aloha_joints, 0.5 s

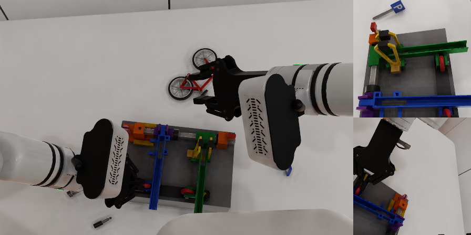R joints 41 69 -132 -118 51 40 331, 375 -32 236, 45 59 -67, 78 12 62, 30. L joints -41 -75 -33 -97 -86 40 -120, 278 83 83, 6 -52 -85, -96 21 -19, 6. Camera 87 33 753, 42 -4 -91, -10 -100 0
[-0.719, -1.302, -0.578, -1.691, -1.496, 0.692, -2.089, 0.09, 0.718, 1.197, -2.306, -2.052, 0.890, 0.694, 5.770, 0.49]

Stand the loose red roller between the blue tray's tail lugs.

[-0.716, -1.315, -0.573, -1.671, -1.498, 0.687, -2.073, 0.00, 0.718, 1.197, -2.306, -2.052, 0.890, 0.694, 5.770, 0.47]
